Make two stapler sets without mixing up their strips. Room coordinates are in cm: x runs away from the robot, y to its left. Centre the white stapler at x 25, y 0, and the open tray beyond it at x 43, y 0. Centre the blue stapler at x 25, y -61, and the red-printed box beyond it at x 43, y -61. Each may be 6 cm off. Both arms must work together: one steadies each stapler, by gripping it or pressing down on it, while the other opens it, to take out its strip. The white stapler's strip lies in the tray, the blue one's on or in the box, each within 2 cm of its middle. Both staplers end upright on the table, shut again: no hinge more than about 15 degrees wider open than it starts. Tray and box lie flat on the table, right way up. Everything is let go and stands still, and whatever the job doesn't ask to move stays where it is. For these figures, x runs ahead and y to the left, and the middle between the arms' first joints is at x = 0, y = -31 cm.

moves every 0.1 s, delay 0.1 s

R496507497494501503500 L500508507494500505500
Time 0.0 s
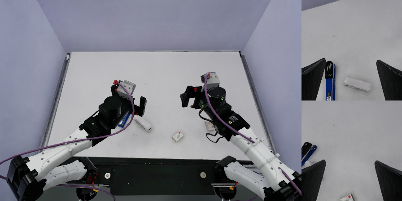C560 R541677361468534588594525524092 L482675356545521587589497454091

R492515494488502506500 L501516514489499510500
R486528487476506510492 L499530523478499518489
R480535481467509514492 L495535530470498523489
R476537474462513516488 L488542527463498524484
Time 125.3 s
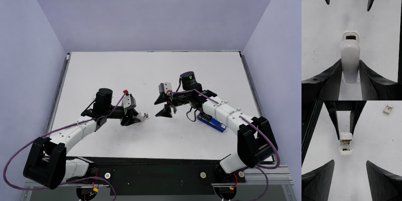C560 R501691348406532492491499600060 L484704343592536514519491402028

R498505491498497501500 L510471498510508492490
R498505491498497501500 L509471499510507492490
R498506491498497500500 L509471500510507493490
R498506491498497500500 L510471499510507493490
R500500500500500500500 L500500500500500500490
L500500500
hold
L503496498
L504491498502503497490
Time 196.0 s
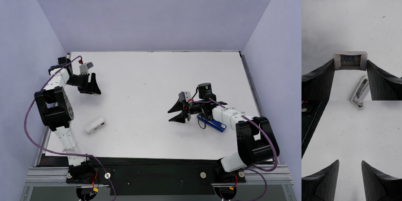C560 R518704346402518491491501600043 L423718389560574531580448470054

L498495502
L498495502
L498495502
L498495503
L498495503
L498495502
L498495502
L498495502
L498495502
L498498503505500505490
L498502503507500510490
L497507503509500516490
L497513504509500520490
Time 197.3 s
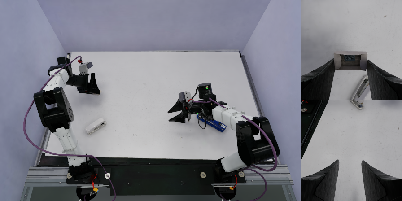C560 R518704346402518491491501600043 L422717388557576533582452469054

L499517507510500522490
L499519509510500523490
L496519510510499523490
L493517512511499524490
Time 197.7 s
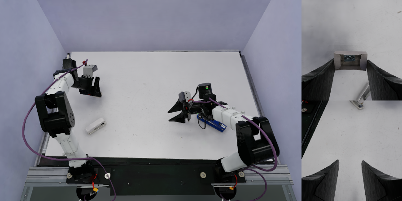C560 R518704346402518491491501600043 L423720386543582537589471464054

L492520512511498522490
L493523512511498520490
L494525512509498515490
L494526513508498510490
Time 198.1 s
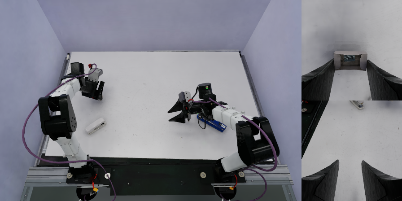C560 R518704346402518491491501600043 L422727386526587542592491462054

L495519513507499506490
L497517512505499504490
L499514510503499503490
L499513507502500502490
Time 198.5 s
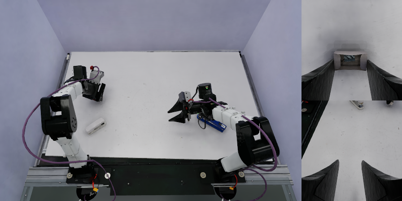C560 R518704346402518491491501600043 L421729388522586547593496463054

L500514505
L501514503
L501515503
L501515503
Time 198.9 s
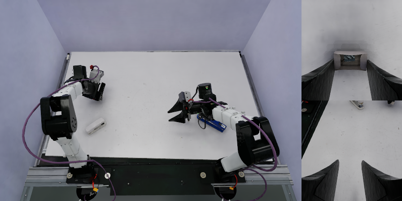C560 R518704346402518491491501600043 L421729389521585548593498463054

L501515502
L501515502
L501515502
L501515502
L501515502
L501515502
L501515502
L501515502
L501514501
L501513500
L502508500
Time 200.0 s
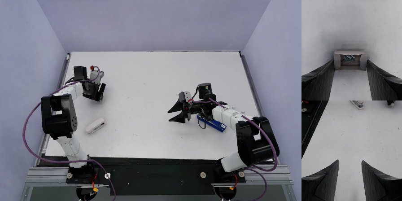C560 R518704346402518491491501600043 L420732389521585548593498463054

L501502501
L501501501
L501502500
L501502500
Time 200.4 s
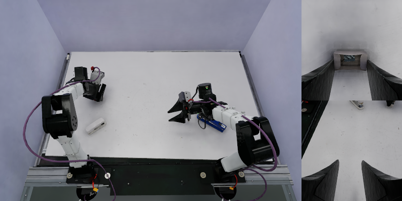C560 R518704346402518491491501600043 L421732389521585548593498463054

L501502500
L501502500
L501502500
L501502500
L501502500
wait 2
L501501500500500500527
L501500500500499500527
L501500500500499500522
hold
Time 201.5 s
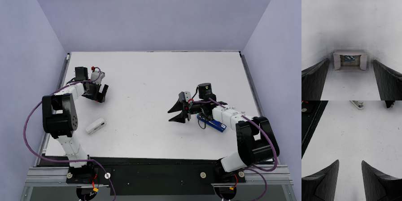C560 R518704346402518491491501600043 L421733389521585548593499462079

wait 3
L500489500
L500477500
L499459498
L498441497501500500500
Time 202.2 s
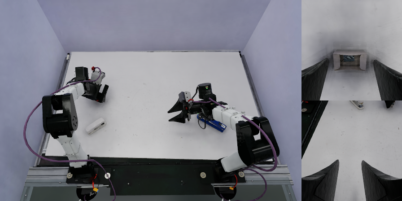C560 R518704346402518491491501600043 L421732389520586547593498462080

L495427491503500500500
L492420483504500500500
L491430478503500500500
L491443477
